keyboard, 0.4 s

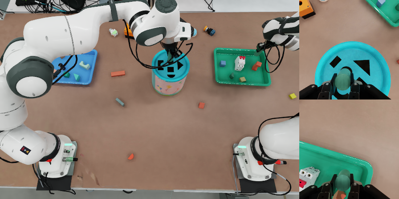R 659 921 677, -5 98 21, 97 0 23, 30. L 93 766 541, 15 98 14, 67 1 -74, 30. Camera 1024, -2 93 36, 100 2 0

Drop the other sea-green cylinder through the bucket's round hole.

R> x29 L> d1 f5 s1 x30
